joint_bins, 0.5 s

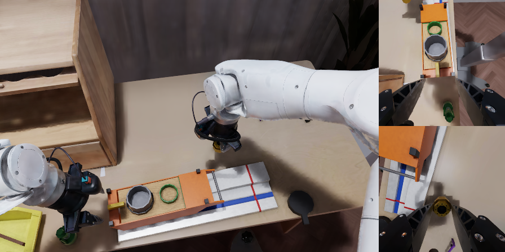R joints 18 -64 -47 -80 36 14 56, 478 -157 107, -1 0 -100, 93 37 -1, 38. L joints -38 -25 57 -121 -47 28 -43, 321 174 152, 2 -34 -94, -100 -1 -2, 62. Camera 88 -12 817, 54 -8 -84, -14 -99 0

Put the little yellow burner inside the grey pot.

138 120 142 100 118 127 134 0 121 129 140 127 148 129 120 183
